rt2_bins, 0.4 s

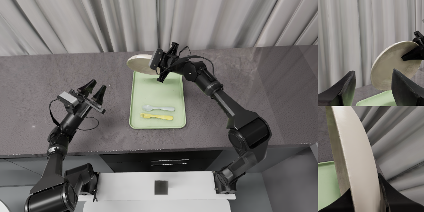R 415 -12 233, 70 58 -42, 69 -39 61, 14. L 276 209 233, 82 -52 23, -52 -85 -5, 44. Camera -176 -26 798, 54 1 -84, 0 -100 -1

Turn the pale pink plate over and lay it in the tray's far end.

0 151 121 102 95 79 128 255 130 130 128 129 129 130 140
